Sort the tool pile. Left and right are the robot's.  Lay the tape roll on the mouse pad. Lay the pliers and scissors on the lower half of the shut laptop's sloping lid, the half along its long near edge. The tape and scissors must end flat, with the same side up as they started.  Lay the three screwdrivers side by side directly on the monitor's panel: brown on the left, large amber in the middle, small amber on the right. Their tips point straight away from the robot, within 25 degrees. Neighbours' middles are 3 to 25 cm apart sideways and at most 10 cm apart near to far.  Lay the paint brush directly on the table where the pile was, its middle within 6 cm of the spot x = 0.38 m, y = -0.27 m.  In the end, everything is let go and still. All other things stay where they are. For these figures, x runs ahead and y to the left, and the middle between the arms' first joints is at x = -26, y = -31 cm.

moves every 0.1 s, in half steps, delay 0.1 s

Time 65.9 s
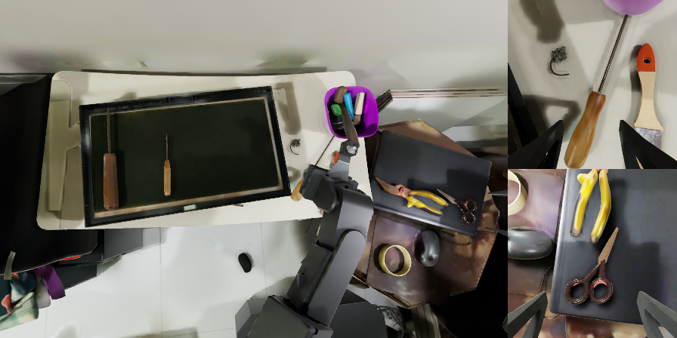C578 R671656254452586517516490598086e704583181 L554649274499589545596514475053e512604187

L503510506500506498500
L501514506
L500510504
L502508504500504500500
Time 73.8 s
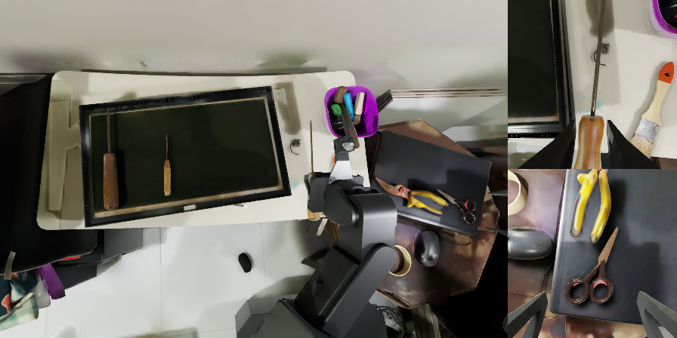C578 R671656254452586517516490598086e704583181 L544633271482588544598516509029e509600187

L345478509507494507490
L351490506505494506490
L351494504504492504490
L345498503504490504490
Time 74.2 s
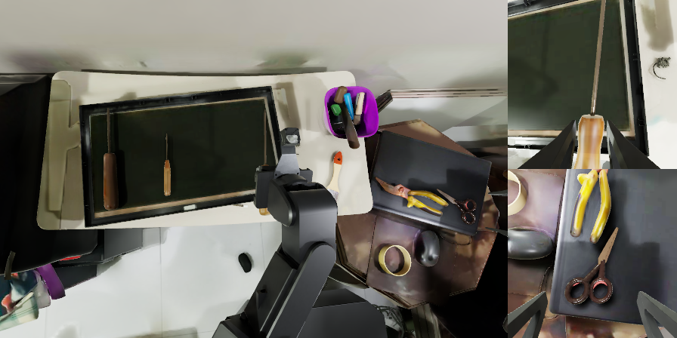C578 R671656254452586517516490598086e704583181 L518630273477585547597520510029e494595182

L335496502504488504490
L333496502504488504490
L333490504504488504490
L335486502504488504490
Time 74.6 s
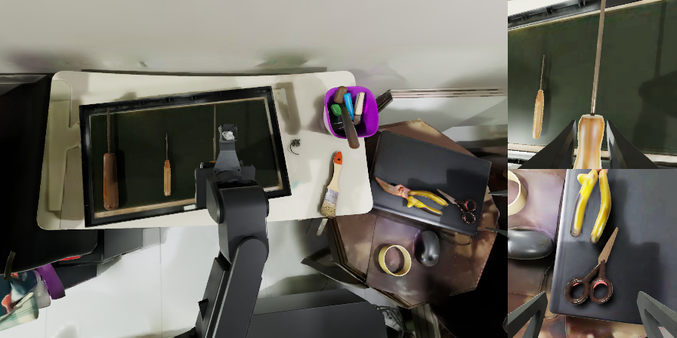C578 R671656254452586517516490598086e704583181 L492631275473583549596524513029e485591176

L337488502506488504490
L338494498506486504490
L363514501502486502490
L389528503500488500490
